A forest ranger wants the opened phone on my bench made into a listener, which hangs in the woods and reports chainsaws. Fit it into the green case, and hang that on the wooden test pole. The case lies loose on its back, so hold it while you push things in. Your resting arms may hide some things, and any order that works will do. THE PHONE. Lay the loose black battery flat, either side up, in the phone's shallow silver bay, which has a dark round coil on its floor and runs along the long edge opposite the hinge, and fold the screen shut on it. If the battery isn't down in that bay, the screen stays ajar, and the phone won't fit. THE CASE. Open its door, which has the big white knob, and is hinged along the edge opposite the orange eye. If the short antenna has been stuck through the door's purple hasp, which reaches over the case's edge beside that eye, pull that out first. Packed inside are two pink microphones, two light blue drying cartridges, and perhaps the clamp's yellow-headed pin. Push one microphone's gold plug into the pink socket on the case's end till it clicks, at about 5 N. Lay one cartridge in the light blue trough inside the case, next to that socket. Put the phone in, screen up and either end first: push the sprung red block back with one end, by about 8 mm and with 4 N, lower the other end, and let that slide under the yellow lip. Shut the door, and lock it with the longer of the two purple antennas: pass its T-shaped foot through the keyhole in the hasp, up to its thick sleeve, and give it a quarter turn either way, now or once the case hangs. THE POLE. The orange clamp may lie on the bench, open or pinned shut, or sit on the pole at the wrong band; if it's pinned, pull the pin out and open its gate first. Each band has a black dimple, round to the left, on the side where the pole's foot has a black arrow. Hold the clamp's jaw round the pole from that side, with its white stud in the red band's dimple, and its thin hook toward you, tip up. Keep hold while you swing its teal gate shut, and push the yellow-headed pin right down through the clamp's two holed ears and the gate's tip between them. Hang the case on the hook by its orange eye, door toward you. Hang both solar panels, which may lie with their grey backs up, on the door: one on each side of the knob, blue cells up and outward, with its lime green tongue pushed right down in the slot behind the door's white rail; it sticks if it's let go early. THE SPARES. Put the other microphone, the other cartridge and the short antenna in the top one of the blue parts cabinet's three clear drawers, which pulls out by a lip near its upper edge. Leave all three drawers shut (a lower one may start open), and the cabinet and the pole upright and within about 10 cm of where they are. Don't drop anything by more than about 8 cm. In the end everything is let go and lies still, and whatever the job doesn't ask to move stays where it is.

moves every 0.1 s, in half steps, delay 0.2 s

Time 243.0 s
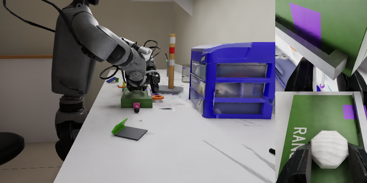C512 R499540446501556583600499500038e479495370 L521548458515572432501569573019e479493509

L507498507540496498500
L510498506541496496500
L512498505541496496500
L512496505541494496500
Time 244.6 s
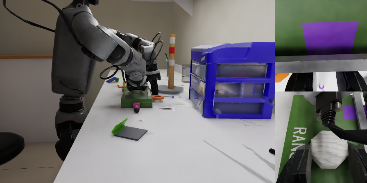C512 R499540446501556583600499500038e479495370 L520550460514599500502500600017e489490497

L514492499497496495487
L511492499498496496487
L511492499484496497490
L508494500470498497490
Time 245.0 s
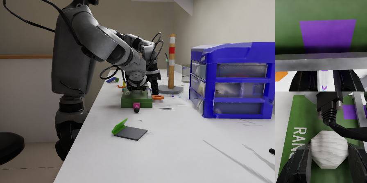C512 R499540446501556583600499499038e479495370 L520549460515599499502500600014e488490498

R494500500 L505494497460500497490
R493500499 L503494497459502498490
R494500500 L503494497459502498490
R494500500 L501494499459502498490
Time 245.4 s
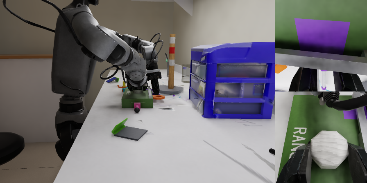C512 R500540446502556583600498498038e479495370 L521549459515597481500519598014e486491502

R496502499 L501494499459502498490
L503494497457502500490
L501496499457500500490
L501496499457500500490
